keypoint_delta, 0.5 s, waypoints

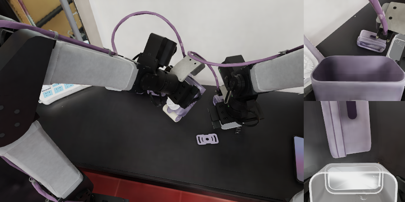R 214 532 364, 12 96 26, 98 -15 9, 89. L 81 434 416, 65 66 37, 51 -2 -86, 72. Camera 562, -6 75 65, 100 8 0

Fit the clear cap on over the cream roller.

R500500500537495502460507496 L499500500480502534522500464
